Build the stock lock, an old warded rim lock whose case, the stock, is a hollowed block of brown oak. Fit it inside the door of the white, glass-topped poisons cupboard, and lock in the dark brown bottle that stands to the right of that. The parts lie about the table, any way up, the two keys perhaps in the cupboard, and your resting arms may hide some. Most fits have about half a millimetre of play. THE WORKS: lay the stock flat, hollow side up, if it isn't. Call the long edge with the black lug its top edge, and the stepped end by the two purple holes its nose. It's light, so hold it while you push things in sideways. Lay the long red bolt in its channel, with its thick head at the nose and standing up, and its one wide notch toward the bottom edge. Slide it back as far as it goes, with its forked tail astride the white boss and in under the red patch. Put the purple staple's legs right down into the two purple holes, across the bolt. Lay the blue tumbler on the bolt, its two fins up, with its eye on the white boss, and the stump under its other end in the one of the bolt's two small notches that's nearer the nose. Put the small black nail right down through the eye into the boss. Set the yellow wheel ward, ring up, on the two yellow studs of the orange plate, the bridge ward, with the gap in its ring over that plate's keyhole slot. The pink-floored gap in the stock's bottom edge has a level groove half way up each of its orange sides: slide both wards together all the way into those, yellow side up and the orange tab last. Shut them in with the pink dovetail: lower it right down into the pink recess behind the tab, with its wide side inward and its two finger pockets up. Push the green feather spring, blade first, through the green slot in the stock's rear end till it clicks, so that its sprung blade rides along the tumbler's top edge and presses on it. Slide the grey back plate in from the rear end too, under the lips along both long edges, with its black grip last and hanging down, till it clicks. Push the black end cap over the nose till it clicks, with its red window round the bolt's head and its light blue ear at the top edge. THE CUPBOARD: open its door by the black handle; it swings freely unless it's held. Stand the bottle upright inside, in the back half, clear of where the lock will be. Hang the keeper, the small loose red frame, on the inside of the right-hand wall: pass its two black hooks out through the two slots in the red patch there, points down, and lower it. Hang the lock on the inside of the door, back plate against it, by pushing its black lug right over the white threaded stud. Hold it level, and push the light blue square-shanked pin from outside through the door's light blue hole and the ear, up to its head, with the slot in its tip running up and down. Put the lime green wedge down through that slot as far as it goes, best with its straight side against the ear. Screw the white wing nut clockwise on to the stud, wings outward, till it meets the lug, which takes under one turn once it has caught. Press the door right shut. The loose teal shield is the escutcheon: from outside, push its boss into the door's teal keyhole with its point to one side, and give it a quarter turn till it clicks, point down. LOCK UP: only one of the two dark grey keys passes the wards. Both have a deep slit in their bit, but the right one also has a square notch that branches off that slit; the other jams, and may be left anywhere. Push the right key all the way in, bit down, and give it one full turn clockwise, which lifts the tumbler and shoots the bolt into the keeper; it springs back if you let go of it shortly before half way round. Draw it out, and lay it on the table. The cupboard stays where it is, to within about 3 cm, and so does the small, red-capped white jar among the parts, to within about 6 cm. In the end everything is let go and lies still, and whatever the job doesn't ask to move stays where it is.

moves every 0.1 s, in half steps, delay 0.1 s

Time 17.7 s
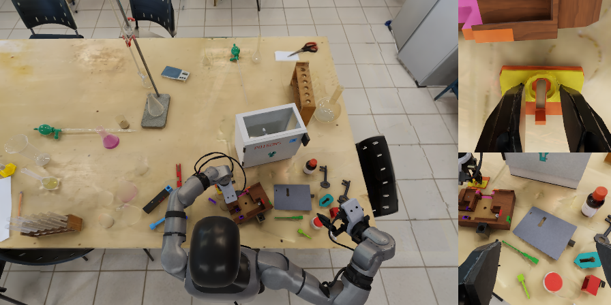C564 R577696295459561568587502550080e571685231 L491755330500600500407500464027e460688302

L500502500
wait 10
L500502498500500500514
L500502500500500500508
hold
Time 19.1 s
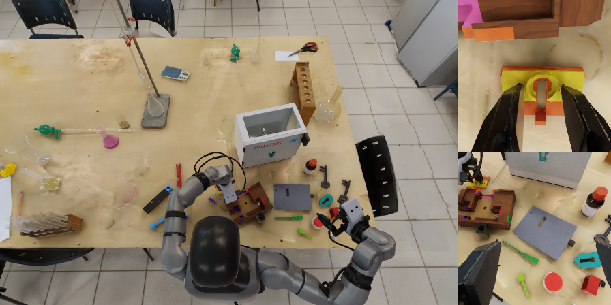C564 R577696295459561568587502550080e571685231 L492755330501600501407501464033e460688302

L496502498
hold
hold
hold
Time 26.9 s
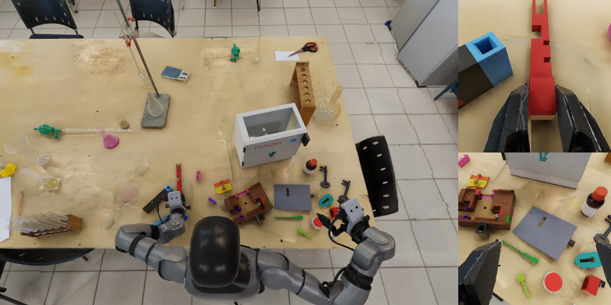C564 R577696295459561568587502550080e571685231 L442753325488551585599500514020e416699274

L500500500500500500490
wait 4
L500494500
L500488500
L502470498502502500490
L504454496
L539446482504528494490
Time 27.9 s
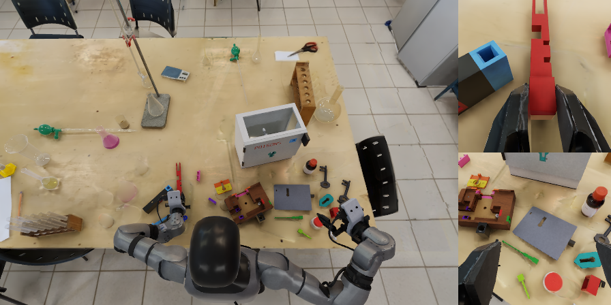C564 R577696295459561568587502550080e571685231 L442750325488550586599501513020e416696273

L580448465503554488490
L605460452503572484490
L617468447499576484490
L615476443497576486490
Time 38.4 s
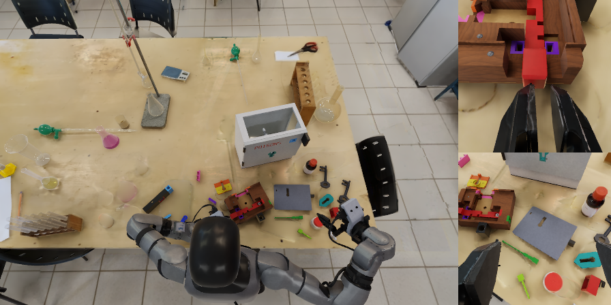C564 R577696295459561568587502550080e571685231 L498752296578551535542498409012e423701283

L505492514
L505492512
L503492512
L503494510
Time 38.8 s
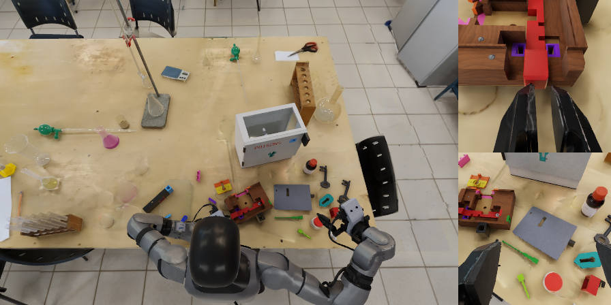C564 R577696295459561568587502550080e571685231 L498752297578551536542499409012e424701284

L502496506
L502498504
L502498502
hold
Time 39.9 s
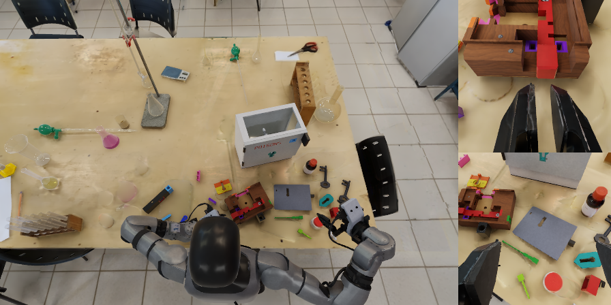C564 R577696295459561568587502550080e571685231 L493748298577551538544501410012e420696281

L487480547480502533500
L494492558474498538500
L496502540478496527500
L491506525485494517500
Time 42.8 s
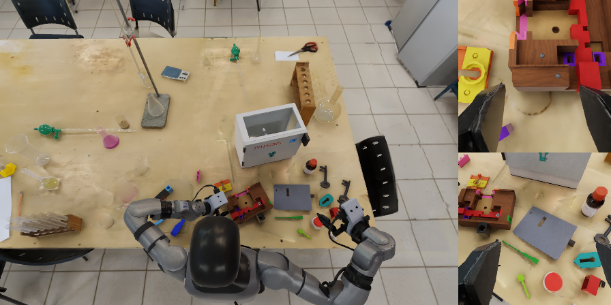C564 R577696295459561568587502550080e571685231 L494746310564571530541501409060e426686290

L514524507
L508518506
L508514502
L504510500
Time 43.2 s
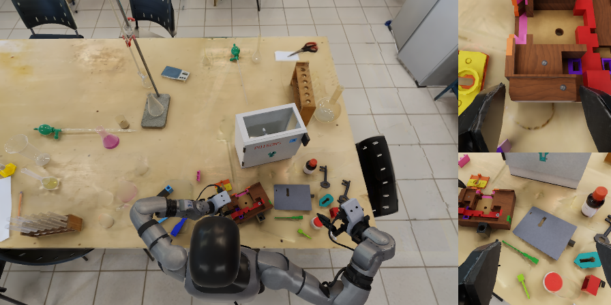C564 R577696295459561568587502550080e571685231 L497749312564571530542501409060e429689292

L502508498
L500506496
L502506494
L502506494
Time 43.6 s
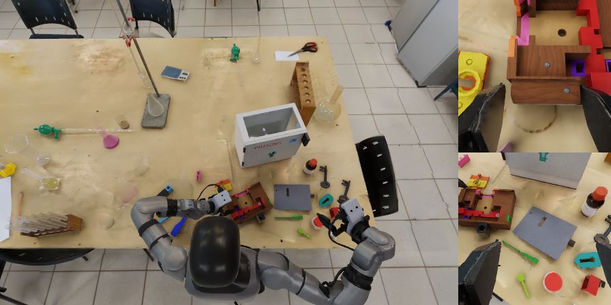C564 R577696295459561568587502550080e571685231 L497749312564571530542501409060e430690292

L502504494
L500502496
hold
hold
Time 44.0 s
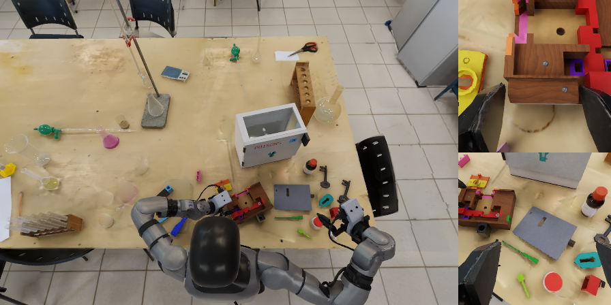C564 R577696295459561568587502550080e571685231 L497750312564571530542500409060e430690292

hold
L500500500500500498481
L500500500500500498481
L500500500500500500489
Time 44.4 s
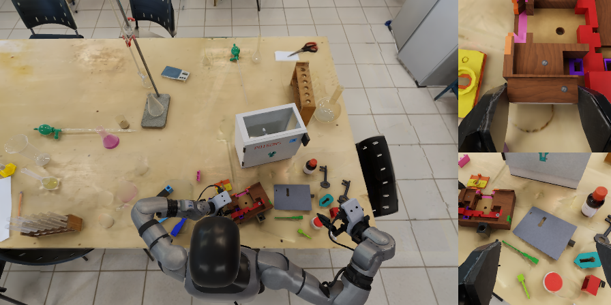C564 R577696295459561568587502550080e571685231 L497750312564571530543500410053e430690292

L500500502500500500489
L500500502498500500489
hold
hold
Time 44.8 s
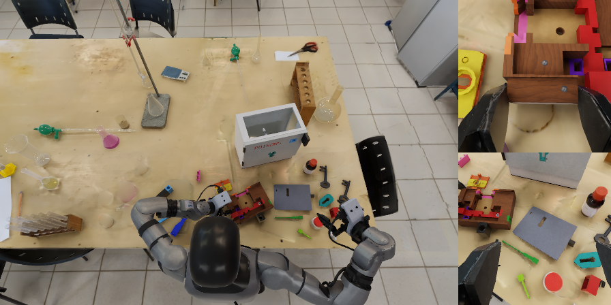C564 R577696295459561568587502550080e571685231 L497750312564571530543500409053e429690292

hold
hold
L494498498500512500490
L488494495500524500490
L482496493502536500490
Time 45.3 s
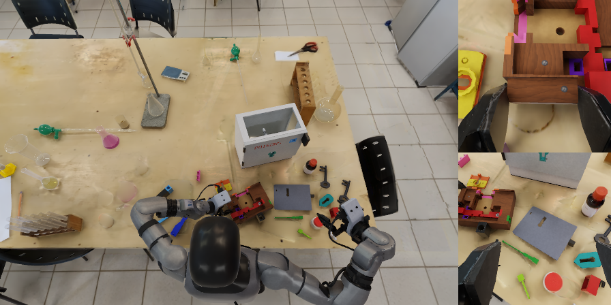C564 R577696295459561568587502550080e571685231 L497750312565571527540498408053e429690292

L480498493502538500490
L481498491502540500490
L477498491502540500490
L480500493502536502490
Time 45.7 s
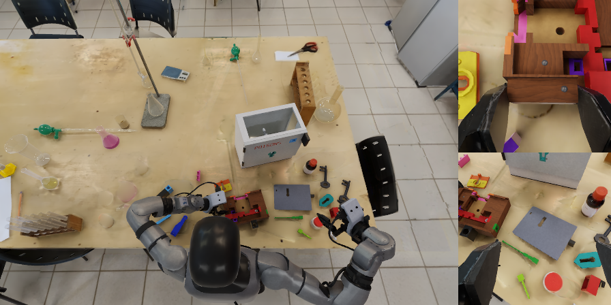C564 R577696295459561568587502550080e571685231 L493750310570571512520498402053e427688290

L482500493502532500490
L486502495502524502490
L490502497502516500490
L494502498500508500490
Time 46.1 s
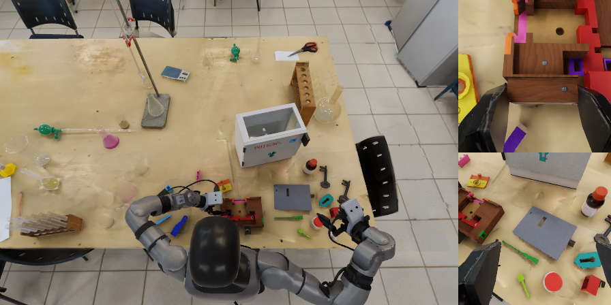C564 R577696295459561568587502550080e571685231 L491750309571570501503499400053e427687290

L496500498
hold
hold
hold
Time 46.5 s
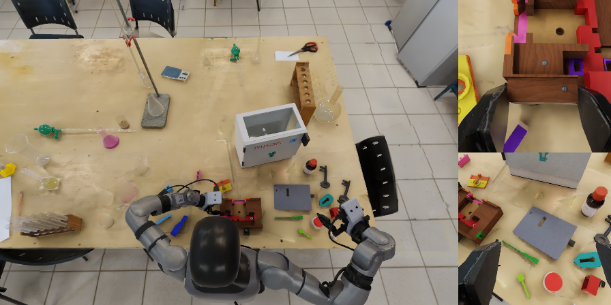C564 R577696295459561568587502550080e571685231 L490750309571570500501499400053e427687290

L498500500500500500514
L500500500498500500513
L500500502500498500509
L500500504
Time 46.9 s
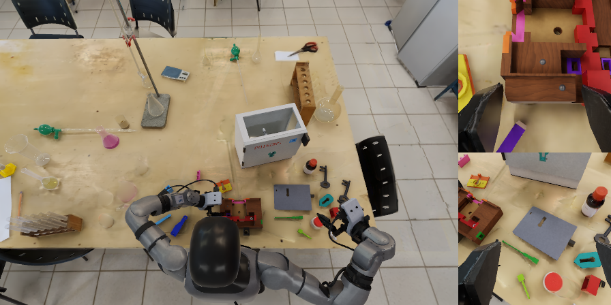C564 R577696295459561568587502550080e571685231 L490750309571570499500498400064e426687290

hold
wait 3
L498494500
L494490500
L478476499
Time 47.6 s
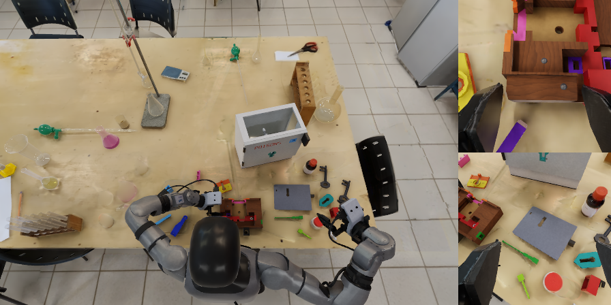C564 R577696295459561568587502550080e571685231 L490750309571570499501498400064e426687289

L464462502
L464466502512516507500
L476476497523534513500
L486488497535550520500
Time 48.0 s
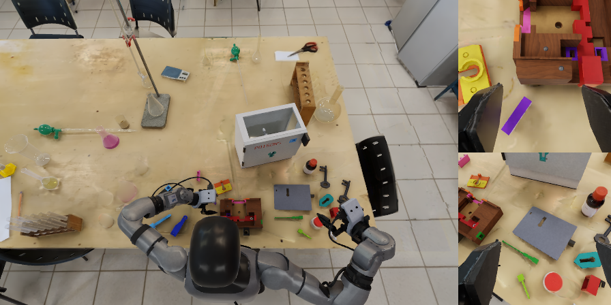C564 R577696295459561568587502550080e571685231 L484744310570572499497502400064e423683286

L486494501541556522500
L488498501543562523500
L490498503543564523500
L490498505544564525500
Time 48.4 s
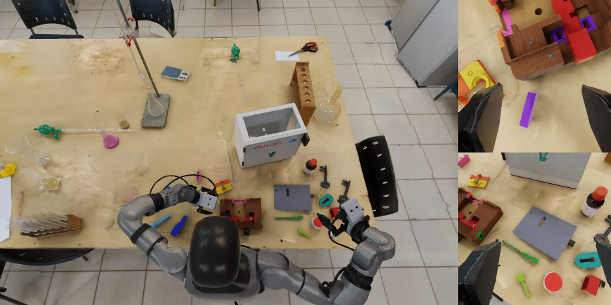C564 R577696295459561568587502550080e571685231 L482743309560580495464521409064e424680287

L490500507544564525500
L488500505542564526500
L488500505542564526500
L488500507542564526500
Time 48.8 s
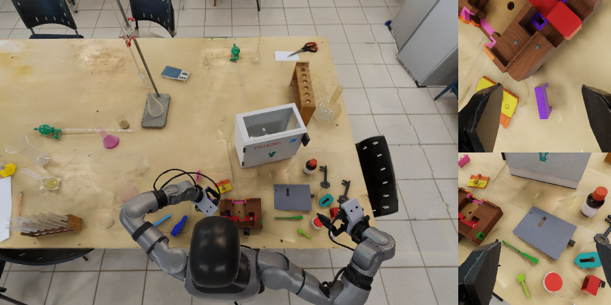C564 R577696295459561568587502550080e571685231 L481742310547588495430534437064e426678289

L490500509540564526500
L490500507540566526500
L489498509540566526500
L487498511538566526500
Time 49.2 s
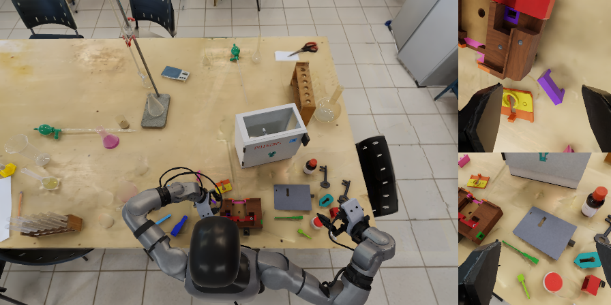C564 R577696295459561568587502550080e571685231 L480742311534594502408533477064e429675291

L489500511536566528500
L489500511536566528500
L489500513538566528500
L489500513534564526500
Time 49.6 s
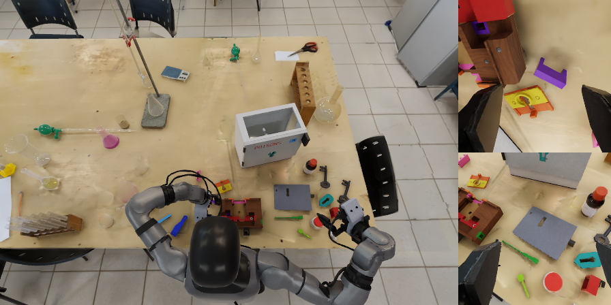C564 R577696295459561568587502550080e571685231 L479742312522597511404519521064e432673292

L491500515532562526500
L493500510523542519500
L494500508515524511500
L494500506506510504500
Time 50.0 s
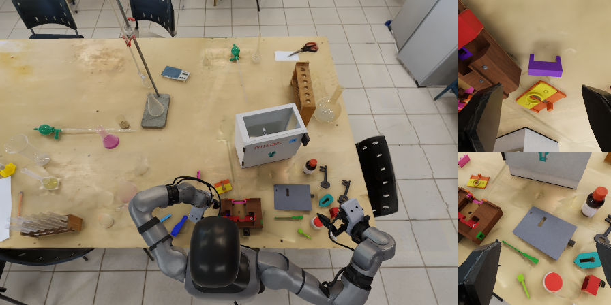C564 R577696295459561568587502550080e571685231 L478742312515597520415503552064e435671293

L494498508504504504500
L496498508
L496498508
L496500506
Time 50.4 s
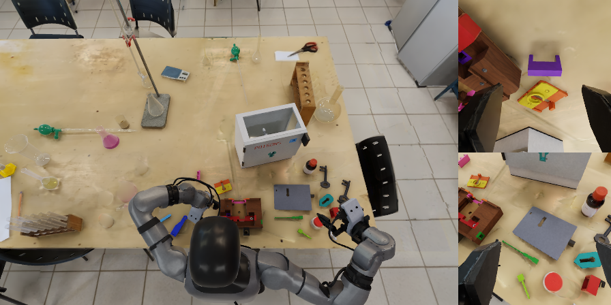C564 R577696295459561568587502550080e571685231 L478742313515597520417502555064e435671293

L496500506
L498498504
hold
hold
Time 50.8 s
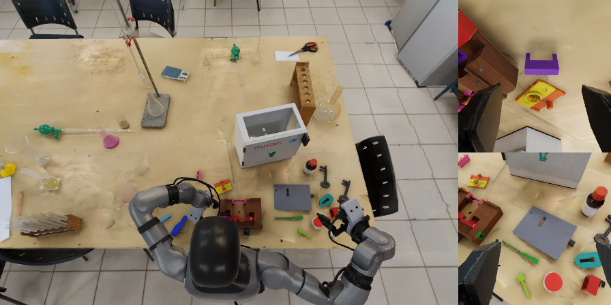C564 R577696295459561568587502550080e571685231 L478742313515597521416500555064e435671293

hold
hold
L500500500500500500484
L500500500500500500484
L502514504500500500491
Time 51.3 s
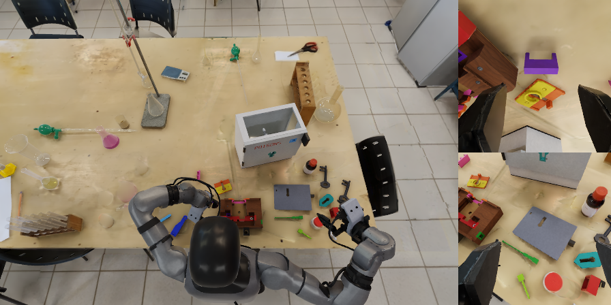C564 R577696295459561568587502550080e571685231 L478742313514597522416500555054e435671293

L502526506
L503536510
L502540508
L502536508
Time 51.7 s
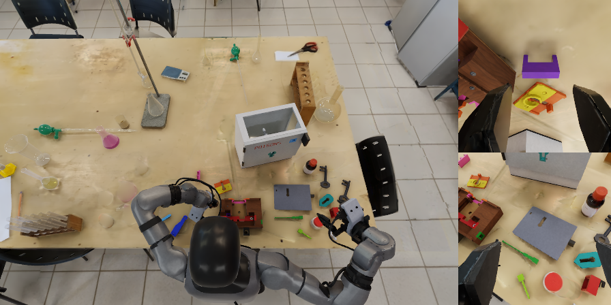C564 R577696295459561568587502550080e571685231 L478745315514596522417499555049e436673295

L502532506
L500526502
L500522500
L498514500
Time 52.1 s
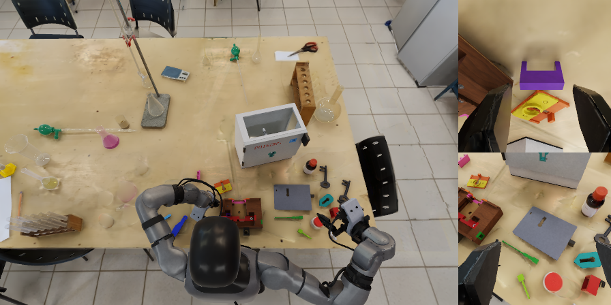C564 R577696295459561568587502550080e571685231 L479750316514596523417499555049e438675296

L498510498
L498508496
L498508494
L498508494
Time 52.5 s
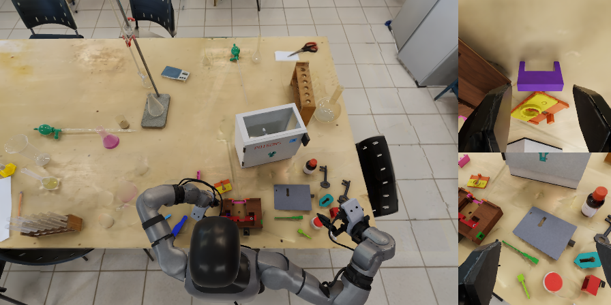C564 R577696295459561568587502550080e571685231 L479750316514596523417499555049e438676297

L500506496
hold
hold
hold
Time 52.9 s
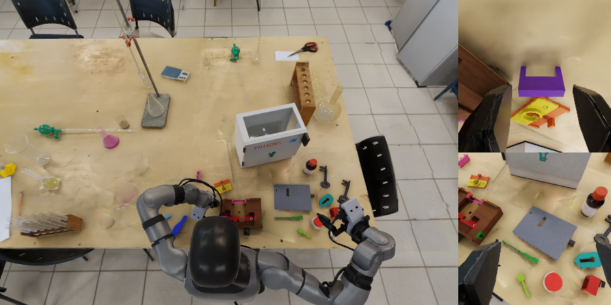C564 R577696295459561568587502550080e571685231 L479751316514597522417500555049e438677297

hold
L500500500500500500475
L500500500500500500475
L500500500500500500486
L500500500500500500489
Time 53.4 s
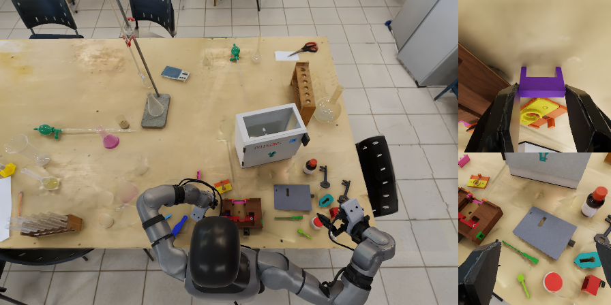C564 R577696295459561568587502550080e571685231 L479751316514597522416500555036e438677297

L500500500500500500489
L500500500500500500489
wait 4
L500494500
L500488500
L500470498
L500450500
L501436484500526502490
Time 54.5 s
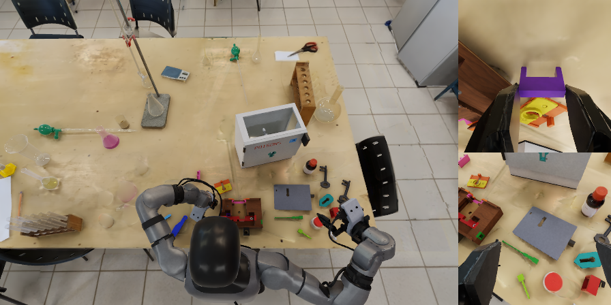C564 R577696295459561568587502550080e571685231 L478749316514597522417500555036e438675296

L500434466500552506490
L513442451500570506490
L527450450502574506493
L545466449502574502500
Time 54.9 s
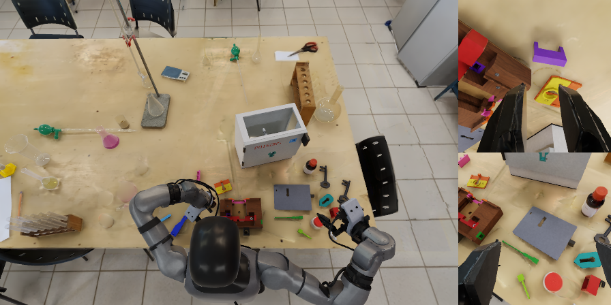C564 R577696295459561568587502550080e571685231 L480739310518597517435499576025e437668293

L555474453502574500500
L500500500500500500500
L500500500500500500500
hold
